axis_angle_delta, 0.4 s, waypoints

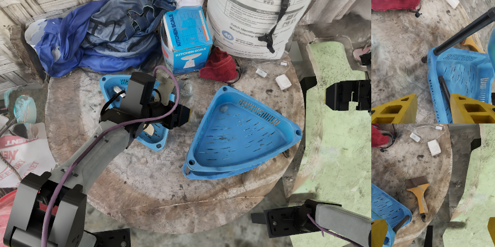R 277 -362 302, 46 -2 -89, -4 -100 0, 94. L 340 18 132, 21 -79 -57, -59 -57 57, 31. Camera 65 92 832, 32 -10 -94, -12 -99 7

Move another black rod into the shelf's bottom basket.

right position: 0.0 0.0 0.0
left position: 3.8 3.7 -1.5; rotation: 0.97 -0.12 0.20 23.9; gripper: 3.8
